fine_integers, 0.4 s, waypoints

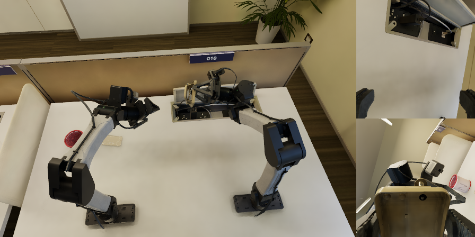R 384 -69 321, 15 98 13, 34 7 -94, 52. L 356 119 214, 36 -66 -67, 11 -68 73, 78. Camera -153 32 969, 53 -3 -84, -8 -100 -1
38376,-6889,32143,-14476,-1324,-3929,5168,35577,11895,21442,23070,3147,3689,7759

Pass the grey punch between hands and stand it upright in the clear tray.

38349,-6874,32159,-14476,-1328,-3928,1050,36481,6834,27692,20082,-598,3010,7780
